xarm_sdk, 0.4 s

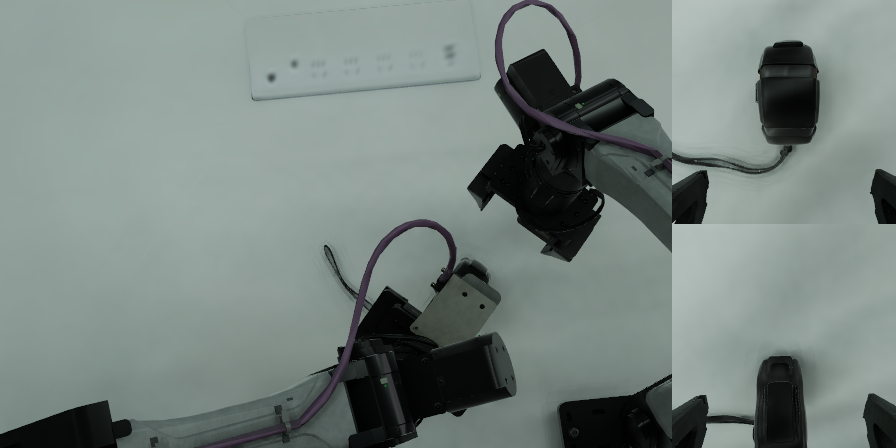R 237 -201 94, -17 14 -98, -68 -73 1, 80. L 122 -89 119, 36 -33 -87, -67 -74 0, 84. Camera 48 24 1053, 21 -2 -98, -10 -100 0
right.set_servo_cartesian([236.7, -200.7, 93.9, 179.3, 12.6, -43.4])
right.set_gripper_position(759)
left.set_servo_cartesian([122.0, -89.3, 119.2, 179.9, -29.4, -41.8])
left.set_gripper_position(796)

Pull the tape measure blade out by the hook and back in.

finish()
